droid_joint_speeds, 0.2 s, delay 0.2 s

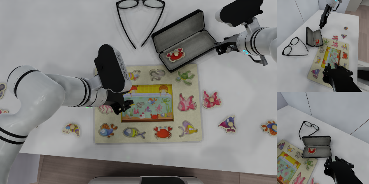R joints 50 85 -141 -61 -109 -43 186, 472 -196 65, 36 18 -91, 48 -88 1, 23. L joints -25 -118 102 93 141 84 -143, 315 65 83, 14 -40 -91, -94 -34 0, 26. Camera 151 2 852, 23 4 -97, 1 -100 -4

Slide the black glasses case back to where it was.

[-0.01, -0.01, -0.01, -0.02, -0.01, 0.00, 0.01, 0.60, 0.00, 0.00, 0.00, 0.00, 0.00, 0.00, 0.00, 0.60]
